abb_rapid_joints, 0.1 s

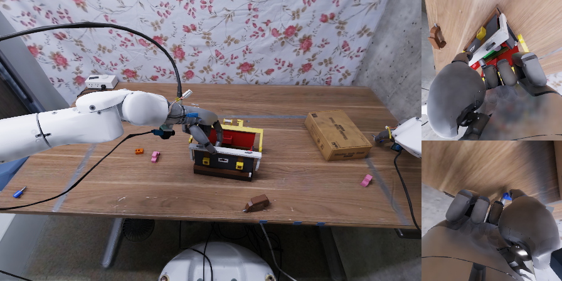R joints -35 -56 -29 -76 8 -48 -5, 604 -606 25, 32 9 -94, -25 97 1, 12, tips -36 -151 232, -37 -172 233, -13 -138 139, 5 -143 129, 24 -149 124. L joints 6 62 72 -124 6 20 -24, 459 13 134, -29 -29 -91, 94 -24 -23, 17, tips -53 154 222, -52 179 223, -25 148 130, -6 153 123, 13 163 111. Camera 39 18 617, 69 2 -73, 1 -100 -1
T_ROB_R: MoveAbsJ [-34.9,-56.4,-29.2,-75.7,8.0,-47.5,-4.7], vmax, fine, tool0;
T_ROB_R: g_MoveTo 12.1;
T_ROB_R: Set_thumb [-35.9,-150.5,231.8];
T_ROB_R: Set_index [-36.7,-171.6,232.7];
T_ROB_R: Set_middle [-12.8,-138.5,139.2];
T_ROB_R: Set_ring [4.9,-143.4,129.4];
T_ROB_R: Set_little [24.1,-148.9,124.0];
T_ROB_L: MoveAbsJ [6.3,61.6,72.0,-123.9,6.2,20.3,-24.1], vmax, fine, tool0;
T_ROB_L: g_MoveTo 16.5;
T_ROB_L: Set_thumb [-53.0,154.4,222.2];
T_ROB_L: Set_index [-52.4,179.0,222.9];
T_ROB_L: Set_middle [-24.8,147.6,130.0];
T_ROB_L: Set_ring [-5.9,152.6,122.5];
T_ROB_L: Set_little [12.6,163.0,111.1];

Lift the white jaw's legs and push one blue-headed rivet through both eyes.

T_ROB_R: MoveAbsJ [-37.9,-59.4,-26.9,-82.4,9.1,-50.0,-5.6], vmax, fine, tool0;
T_ROB_R: g_MoveTo 0.0;
T_ROB_R: Set_ring [4.9,-143.5,129.3];
T_ROB_L: MoveAbsJ [8.2,64.1,72.1,-126.8,8.7,20.3,-20.2], vmax, fine, tool0;
T_ROB_L: g_MoveTo 0.0;
T_ROB_L: Set_thumb [-52.9,154.4,222.2];
T_ROB_L: Set_index [-52.4,179.0,222.8];
